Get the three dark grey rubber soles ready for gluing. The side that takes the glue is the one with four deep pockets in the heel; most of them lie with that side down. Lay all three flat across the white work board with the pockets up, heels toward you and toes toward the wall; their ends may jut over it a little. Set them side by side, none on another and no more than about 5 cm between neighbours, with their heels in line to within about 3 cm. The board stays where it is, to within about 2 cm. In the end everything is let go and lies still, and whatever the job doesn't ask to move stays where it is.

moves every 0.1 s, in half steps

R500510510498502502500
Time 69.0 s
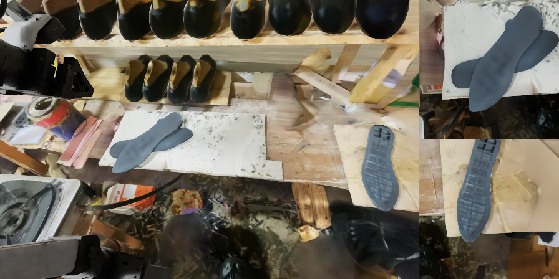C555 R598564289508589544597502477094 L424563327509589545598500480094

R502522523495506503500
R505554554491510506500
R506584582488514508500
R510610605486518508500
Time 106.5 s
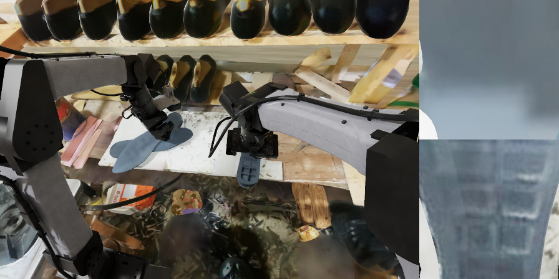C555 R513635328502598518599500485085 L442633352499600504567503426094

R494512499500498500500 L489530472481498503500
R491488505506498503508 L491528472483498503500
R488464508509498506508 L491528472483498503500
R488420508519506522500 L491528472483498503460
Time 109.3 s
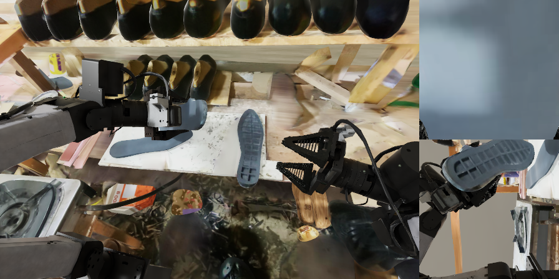C555 R524596304410502543501600496093 L476597335581549531493561421071

R492490490506494501500 L616432453602582451490
R492490490506494501500 L616448451602578451490
R490490490506494501500 L612458451602576451490
R490490490506494501500 L611460446602570451490
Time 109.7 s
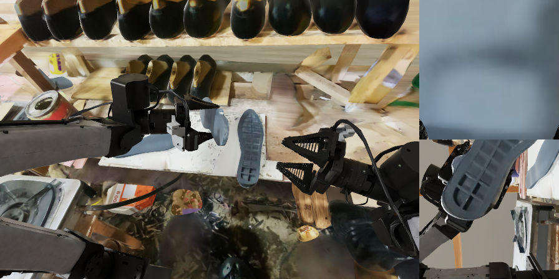C555 R524596304410502543501600496093 L495598329596525512483586452071

R492490490506494501500 L607456446602566449490
R492490490506494501500 L594452450593556453490
R492490490506494501500 L581446457585548456490
R490490490506494501500 L557434474572534460490
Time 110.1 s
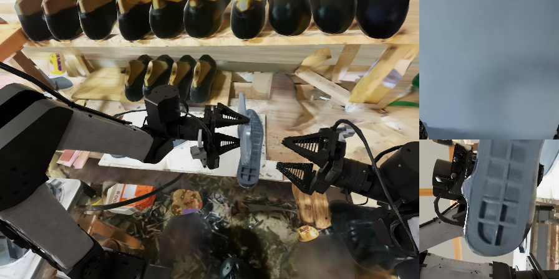C555 R524596304410502543501600496093 L510600323599510491489598485071

R490490490506494501500 L540434483559526466490
R492490490506494501500 L517448485543516475490
R492490490506494501500 L506458489532512481490
R492490490506494501500 L502466490523508486490
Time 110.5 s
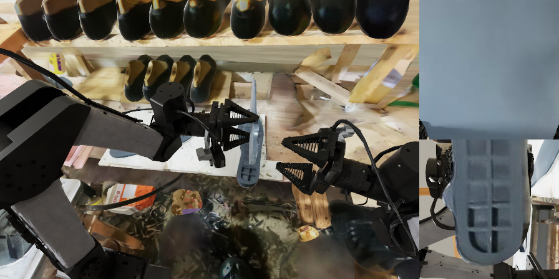C555 R523596304409502542501600496093 L514596322599504486496600500071

R494490491506494501500 L500470490519508487490
R494490491506494501500 L499472492518508489490
R494490491506494501500 L501472492516508489490
R493490493506494501500 L501474492516506491490
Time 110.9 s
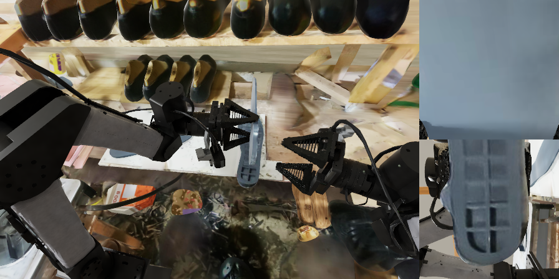C555 R523596303409502542501600496093 L514596322599503485497600501071

R493490493506496501500 L501476494516506491490
R493490495506496501500 L499476494516506491490
R495490495506496501500 L499476494514506490490
R495490495506496501500 L499476494514506490490
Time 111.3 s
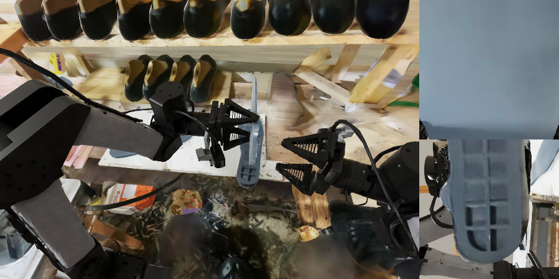C555 R523596303409502541501600496093 L514596322599503485497600502071

R495490495506496501500 L499476494514506490490
R495490495506498501500 L499476494514506490490
R495490495506498501500 L499476494514506490490
R494492497506498501500 L499476494514506490490
R496492497506498501500 L501478494512504492490
R496492497 L501482496509504494490
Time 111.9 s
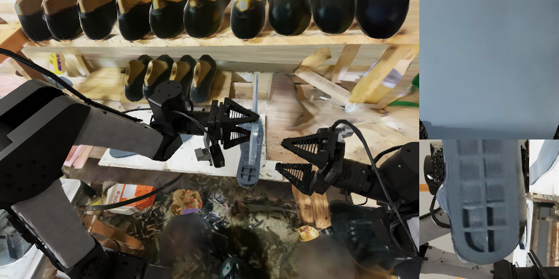C555 R523595303409502541501600498093 L514594321599501483500600505071

R496494497 L500488498507502495490
R496494497 L500490498505502497490
R496496497 L500494500
R496496497 L500494500
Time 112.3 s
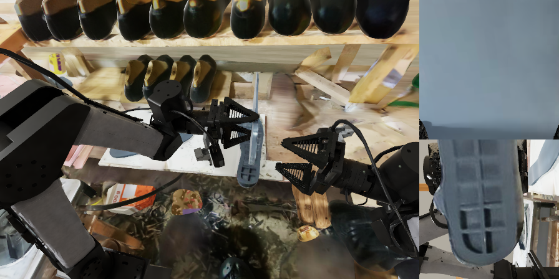C555 R523595303409502541501600498093 L514593321598500482501600506071

R496496497 L500496500
R496496497 L500496502
R496496497 L500496502
R496498497 L500496502
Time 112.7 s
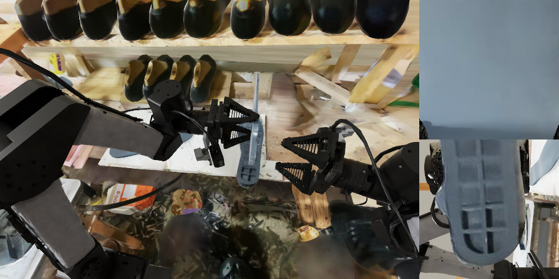C555 R523595303409501541501600499093 L514593321598500482501600506071

R496498497 L500496502
L500496502
hold
hold
hold
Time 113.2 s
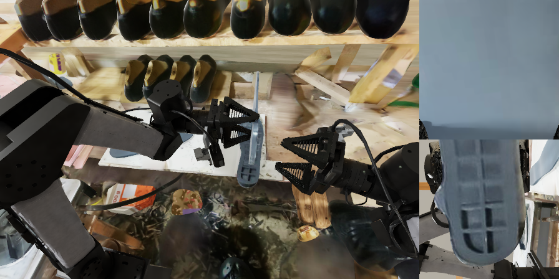C555 R523595303409501540501600499093 L514593321598500482501600507071

hold
hold
hold
hold
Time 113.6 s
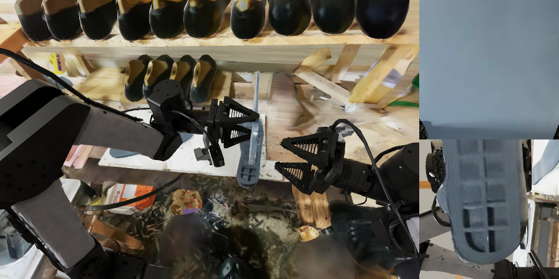C555 R522594303408501540501600500093 L514593321598500482501600507071

hold
R496502501 L502500498
R490500500500502500500 L503500494500502500490
R475500502 L508500487500504500490
R465500504500508500500 L512500480500506500490
R460498507500512500500 L517500475500508500490
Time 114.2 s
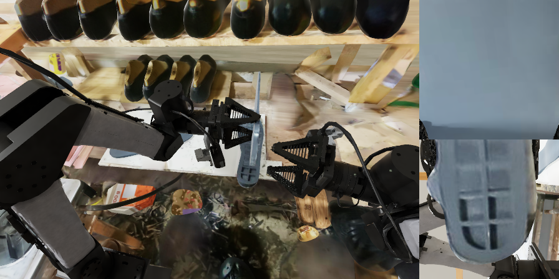C555 R517594300407500536501600500093 L515593319598500481502600507071

R459498511500516502500 L517500471500508500490
R471498515500520500500 L515500474500508500490
R476498518500520500500 L512500478500506500490
R490500521500520500500 L509500483
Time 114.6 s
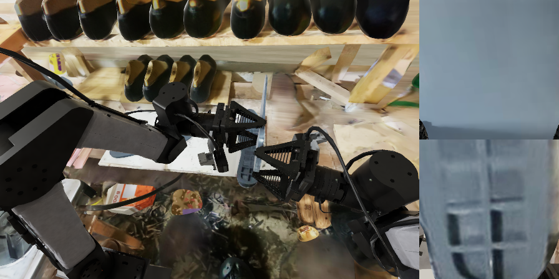C555 R509594299407500538500600500093 L517593316597500477502600507071

R499500520500518500500 L506500487
R507500519500514500500 L504500490
R509502516500512500500 L503502494
R510502514500510500460 L503502494
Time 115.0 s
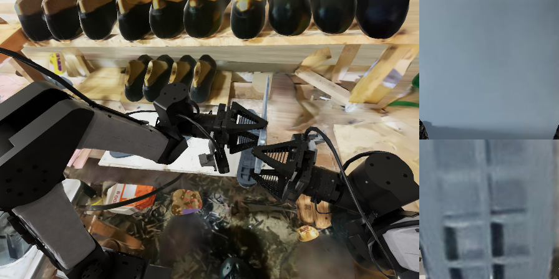C555 R509594299408500540500600500093 L517593315597500477502600507071

R510500514500510500460 L503502494
R508502514500510500460 L503502494
R508500514500510500460 L503502494
R508500514500510500460 L503502494
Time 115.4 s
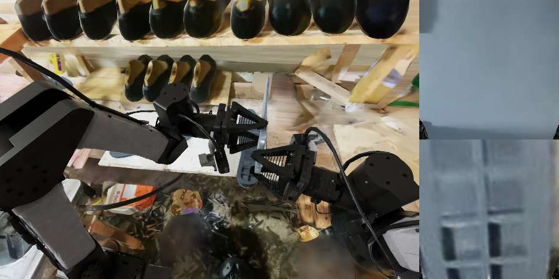C555 R509594299408500540500600500066 L518592315597500477502600507071

R508500514500510500460 L503502496
R508500514500510500490 L501502496
R508500514500510500490 L501502494
R508500514500510500490 L501502496
R508500514500508500490 L501502496
R508500514500508500490 L501502496
R508500514500508500490 L501502496
R508500514500508500490 L501502496
R508500514500508500490 L501502496
R508500514500508500490 L501502496
R508500514500508500490 L501502496
R508500512500508500490 L501502496
R506500511500506500490 L501502496
R504500511500506500490 L501502496
R505500509 L501502496
R505500509 L501502496
R505500509 L501502496
R505500509 L501502496
R505500509 L501502496
R503500509 L499502496
R503500509 L499502496
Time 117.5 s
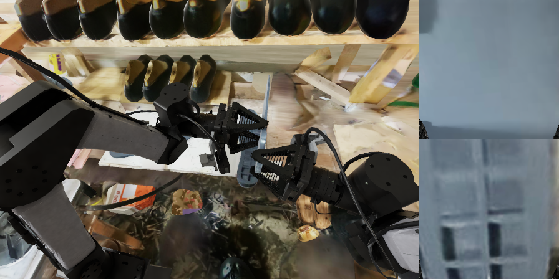C555 R509594299409500541500600500066 L518592315597500477502600507071

R503500509 L499502496
R505500509 L499502496
R503500509 L499502496
R503500509 L499502496498502500524
R503500509 L499502496498502502524
R503500507 L499502496498504500521
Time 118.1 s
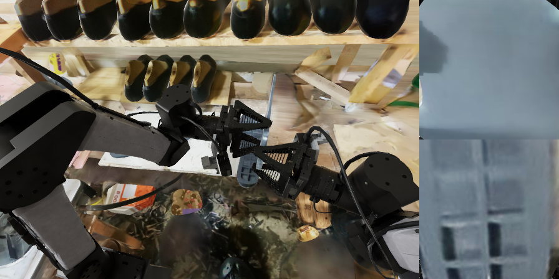C555 R510595302411500546500600499066 L519592313597499475503600508093

R495498493500494500490 L492502511
R492494486502488500490 L487502518
R491494482502486500490 L486504520
R489492480504484501490 L486504520495496503500
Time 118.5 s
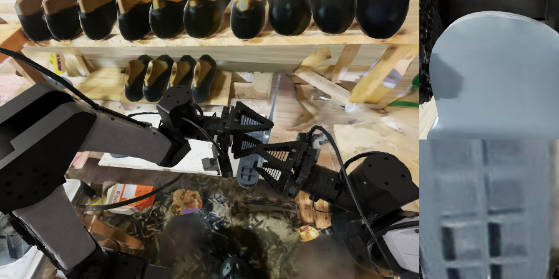C555 R511595303413501549500600498066 L519592312597499474503600509093

R489492480504484501490 L486506520495496503500
R511492473504484501490 L463506526495496503500
R534492469504484501490 L438506530495496503500
R533500471487492479490 L402508540479476513500
R519498473472498463490 L375498553468456521500
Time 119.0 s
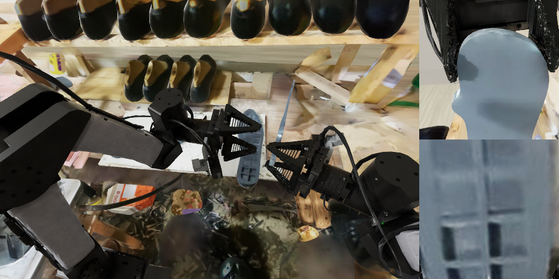C555 R518597305417508555504599491066 L511595314598501479499600504093

R465500480468494442490 L362492559457442527500
R427520501462494426490 L365502566447434533500
R403560509454490413490 L366530572436428540500
R410586504454490403490 L362552571425426544500
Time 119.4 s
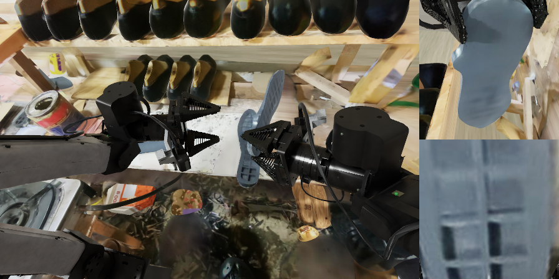C555 R505594309426540553534591478066 L491588321599510507491599488093

R424596503459486399490 L358566568421424545500
R431586500465482398490 L353570561421424547500
R437576499473474402490 L352566555421426547500
R440570496474468404490 L350552555427428546500
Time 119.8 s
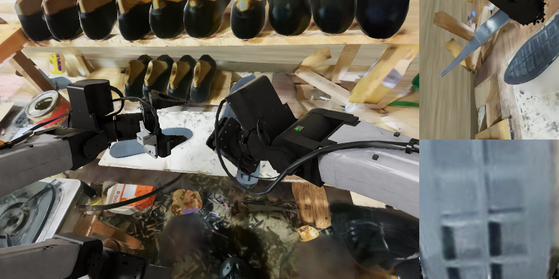C555 R490605316454578542573560469066 L472595331587536535483586453093

R453578488476462406490 L347548548429428546500
R465586482476458408490 L347550538427430546500
R491590468475462421490 L347556530425430546500
R509590461475466433490 L347564526423430545500
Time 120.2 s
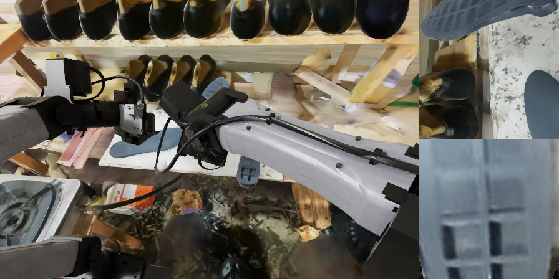C555 R480619320484593533595523479066 L452599341562563546486567427093

R524568455476476453490 L351576516421430545500
R521544463479484472490 L356578511421430545500
R512518468484488487490 L378578499428436540500
R501502472487490496490 L396574490437442538500
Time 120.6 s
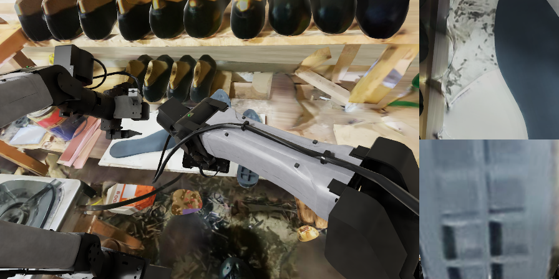C555 R484626317498596528598506484066 L436610347534587536497540408093

R494498475488492500490 L422560480450454528500
R494498475488492500490 L441544477462464520500
R492498474487492502490 L456522482476472512500
R492498474487492502490 L466506486483480507500
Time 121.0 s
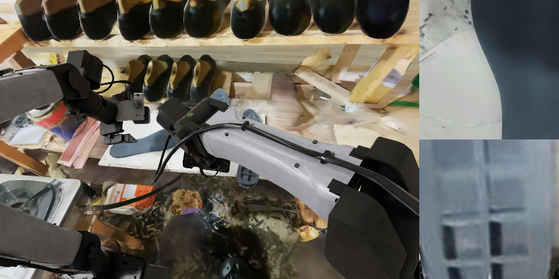C555 R484626318499596528599506484066 L430617345522594528505528404093

R492498474487494502490 L473500489485484503500
R492500474487494502490 L477500490486486502500
R492500474487494502490 L479500490488488500500
R493500472486494502490 L479500490488488500500
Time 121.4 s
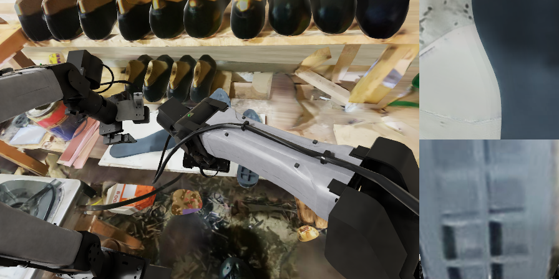C555 R484626318499596528599506484066 L430617345520594528506527404093

R493500472487494502490 L479500490488488500500
R493500472487494502490 L479500490488488500500
R492498474487494502490 L479500490488488500500
R493500472486494502490 L480500488488488500500
R493500472486494502490 L482500489488490500500
R493498472487494502490 L486502489490492500500
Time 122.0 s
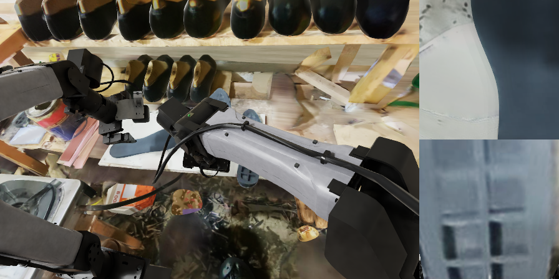C555 R484626318499596528599506484066 L429617345519595526508525404093

R490498474487494502490 L485502491492494501500
R490498474487494502490 L485502491494494501500
R491500472486494502490 L487502494494494499500
R490498474487494502490 L487502494494494499500
R490498474487494504490 L487502494494494499500
R490498474487494504490 L487502494494494499500
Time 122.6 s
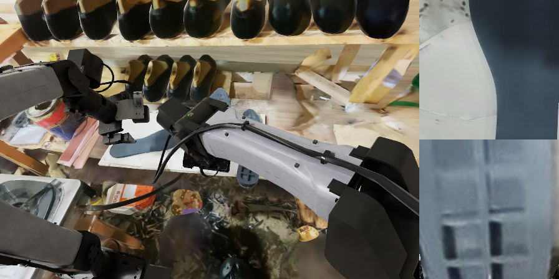C555 R484626318499596529599506484066 L429617345519595525508524403093

R491500472486494502490 L487502494494494499500
R493500472486494502490 L489500494496496499500
R491500472486494502490 L494500497
R490500474487494504490
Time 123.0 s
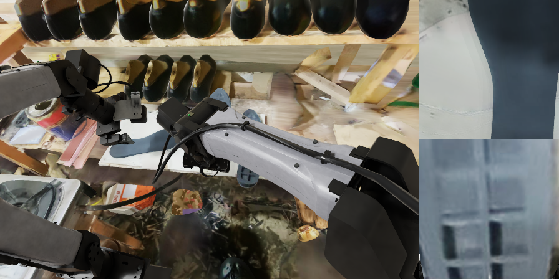C555 R484626318499596529599506484066 L428617344519595524511522403093

R490500474487494504490
R490500474487494504490
R495516448476488498490 L512520492488494498500
R497534424464484496490 L521540485480488497500
R497544426465486494490 L520562481472488497500
R497556435467488494490 L516570478472492497500
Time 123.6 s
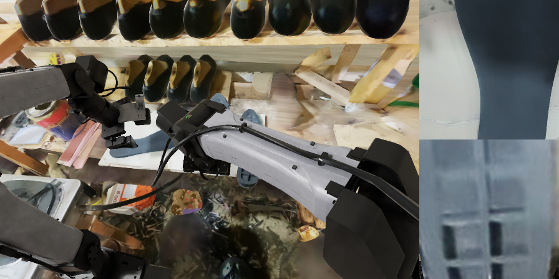C555 R484628314500597524599503487066 L428624343519597516516513402093

R501562449471492493490 L512568478474498499500
R503564458475496494490 L508560477476500500500
R506558475481500493490 L508554477480502500500
R506554489489502494490 L508548477482502501500
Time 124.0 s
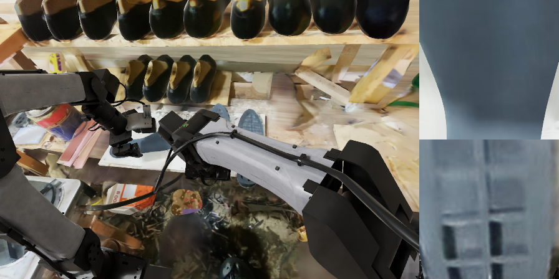C555 R485635313504598519599498488066 L429633340519598503518500402093

R506542491490502496490 L509538481486502500500
R506538489490502496490 L509530483488502500500
R506536487490502496516 L509530481488502500500
R506534489490502496516 L508532479488502500500
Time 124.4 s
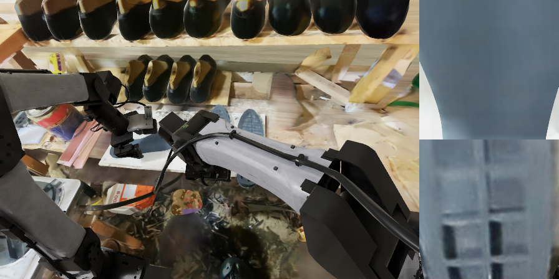C555 R485635313505598520599497488073 L429635340519598502518498402093

R504524490492502499515 L508532477488504500500
R500514490491502503500 L508532475488504500500
R495490493495502507500 L508530477488504500460
R490464496500502512500 L508528477488504500460
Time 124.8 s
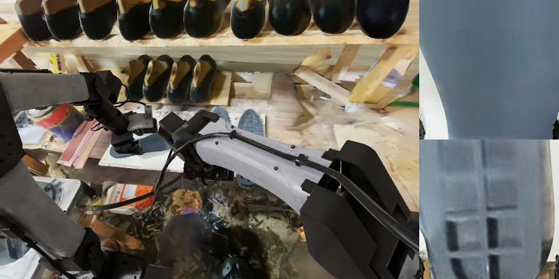C555 R485635313505598520599497488081 L429635341519598503518499402067

R494418497509508528500 L507526473488504500460
R498374498517516544500 L507524471488504500460
R526356490525528565500 L505520472490504500460
R544356493530536584500 L505518474492506501460
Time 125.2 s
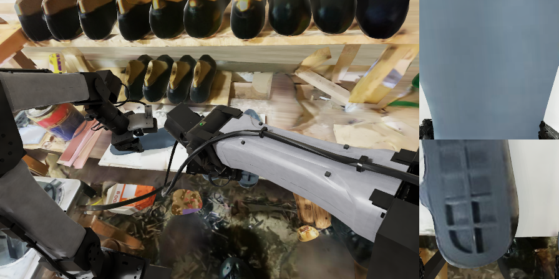C555 R491623311494595531597512481081 L429635342519598503518499402059

R565386489530538597500 L504514476492506501490
R560406496533536603500 L504510478494504501490
R551416497536528608513 L504484487504504501490
R545410498542522609513 L505458495512504500490
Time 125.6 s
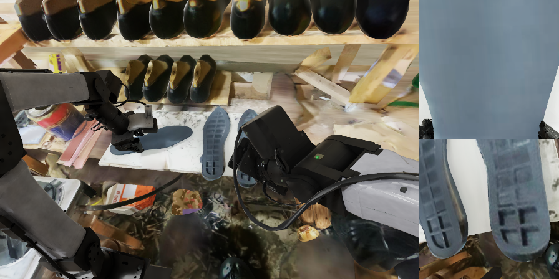C555 R512614308471581550579550465090 L429635342519598503518500402059

R545400500549514612507 L508412501527494495490
R547390500556506611500 L511368506541484489490
R539386499562496610500 L536362482540460468490
R529378495570488608500 L562384458531444449490
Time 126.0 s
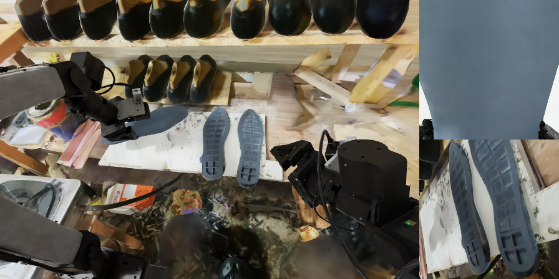C555 R527611307455555570548582467093 L429619344520596522525516405059

R487378494573480594500 L590422439517436428490
R454374494575474582500 L605438447513434415490
R434384494564472564500 L621438460508438406490
R433396488554474550500 L631432470506444399490
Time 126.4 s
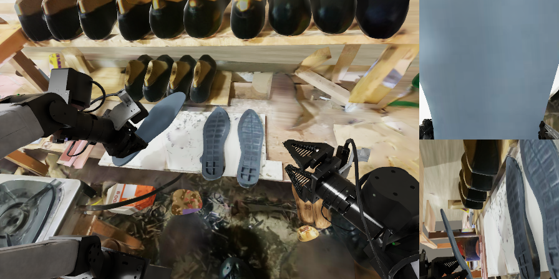C555 R529606310444518581515598488093 L442611329542584536563501423059

R443402480544474536500 L640426480498454394490
R461414477536478525500 L641426484491460391490
R476436477525482517500 L644424489483470389490
R478462478515482509500 L646420491477478388490
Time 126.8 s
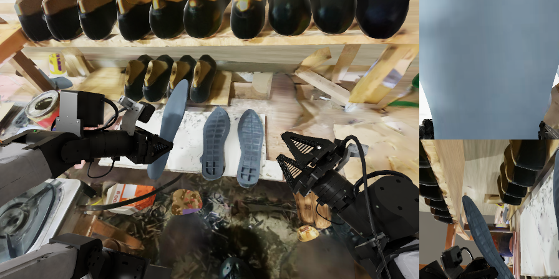C555 R525597310441500580505600503093 L461608323566564539572461442059

R478476478509482506500 L649414498470490391490
R478484476507482505500 L650406500468498393490
R478484478507482505500 L654406505461508398490
R478484478506482503500 L652408502458514401490
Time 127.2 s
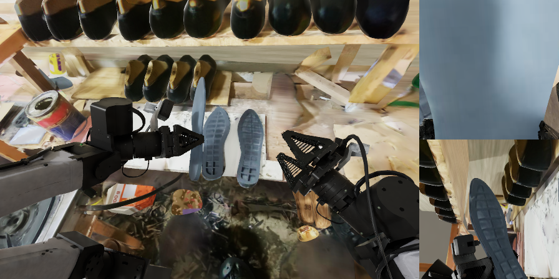C555 R525596310441499580504600504093 L483606322586541530549421465059

R478488476506482503500 L650404502459522410490
R478488476506482503500 L649398498460528414490
R478488478506482503500 L636390498471530424490
R478488476506482503500 L620376497484530432490
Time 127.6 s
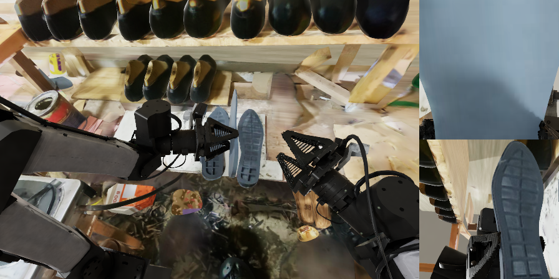C555 R525596310441499580504600504093 L504607323597521513522403495059

R478488476506482503500 L585378493500524443490
R478488476506482503500 L557396486506520454490
R478488476506482503500 L529418483512514468490
R478488476506482503500 L515432482517510475490
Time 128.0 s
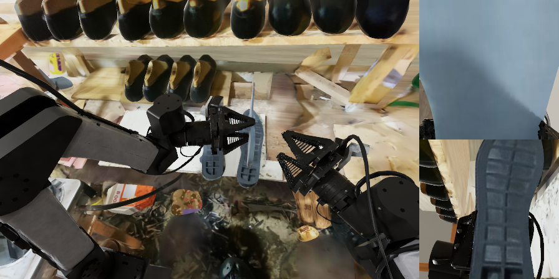C555 R525596310440498580503600505093 L513600324599508506508400504059

R479490478504482503500 L509438485522508479490
R481492482502484502500 L509442485524508480490
R484494487502488500500 L509446485524508482490
R486496489502490500500 L509446485524506482490
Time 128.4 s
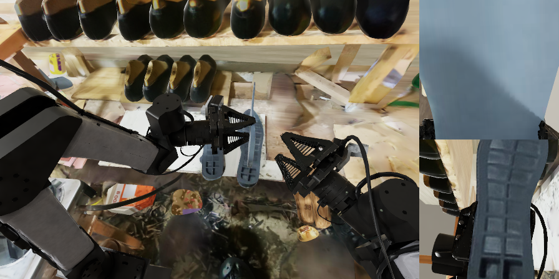C555 R524595308438497578502600506093 L513599323600507506506400505059

R488496490502492500500 L508448487525506482490
R490496490502492500500 L508446487525506482490
R489498492500492500500 L508448487525506482490
R491498492500492500500 L508448487525506482490
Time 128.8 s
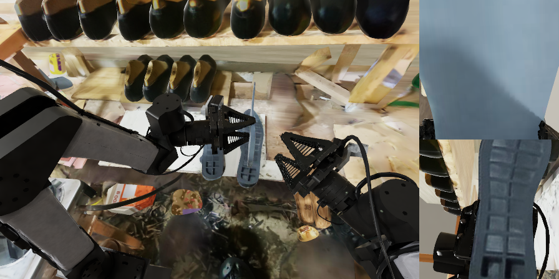C555 R524595308437496578502600506093 L513599323600507506506400505059

R491498492500492500500 L508448487525506482490
R491500492500492500500 L508448487525506484490
R491498492500494500500 L508450487523506484490
R491498492500494500500 L508452489523506484490
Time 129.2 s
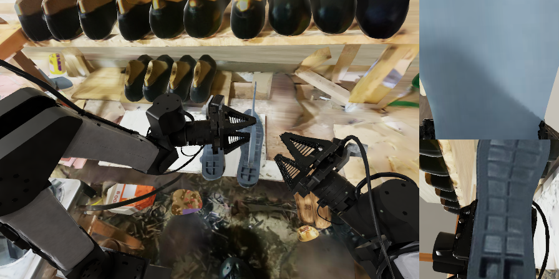C555 R524595308437496578502600506093 L513598323600506505506400504059

R491498492500494500500 L506452491523504484490
R493500493500494500500 L506452491523504484490
R493500493500494500500 L506454491521504485490
R493498493500494500500 L506456491521504485490
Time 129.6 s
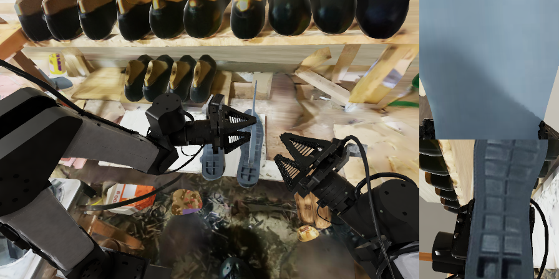C555 R524595308437496577502600506093 L513598323600505505505400503059

R493498495 L506456491521504485490
R493498495 L504456490521504485490
R493498495 L504456490521504485490
R493498495 L504456490521504485490
R493498495 L504456490521504485490
R493498495 L504456490521504485490
R495498495 L503460492519504487490
R496498497 L503466494516502489490
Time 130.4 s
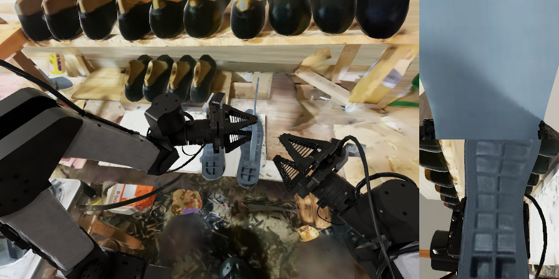C555 R523595307435496576502600506093 L514596322600502504502400500059

L500472498514502490490
L500476500512500492490
L500478500511500494490
L500480500509500495490
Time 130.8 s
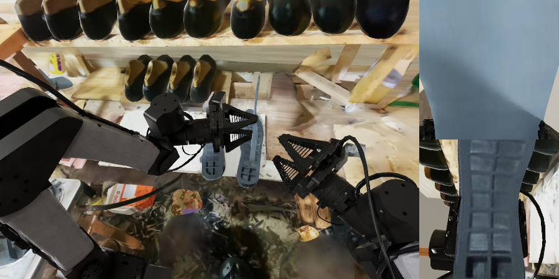C555 R523595307435496576502600506093 L514595322600501503501400498059

L500482500509500495490
L500482502509500495490
L500482502509500495490
L500482502509498495490
L500482502509498495490
L500482502509498495490
L500482502509498495490
L500482502509498495490
L500482502509498495490
L500484502509498495490
L500484502509498495490
L500486502507498495490
L500488502507498497490
